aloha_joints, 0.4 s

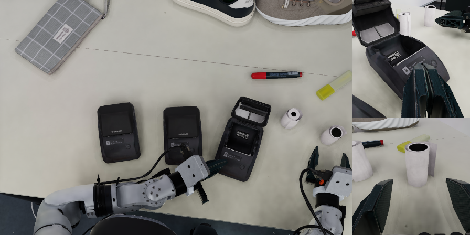R joints -3 -25 -34 22 19 1 30, 317 -365 35, 98 -10 -16, -10 -99 -3, 60. L joints -36 25 -68 -9 -39 8 18, 254 -119 64, 55 -81 -19, -83 -56 -1, 0. Camera 55 -44 915, 32 5 -95, 14 -99 0
[-0.627, 0.439, -1.194, -0.162, -0.673, 0.135, 0.313, 0.00, -0.053, -0.428, -0.588, 0.386, 0.339, 0.014, 0.518, 0.73]

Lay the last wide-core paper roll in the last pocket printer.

[-0.618, 0.438, -1.189, -0.178, -0.664, 0.136, 0.322, 0.00, -0.065, -0.435, -0.598, 0.388, 0.341, -0.019, 0.521, 0.74]
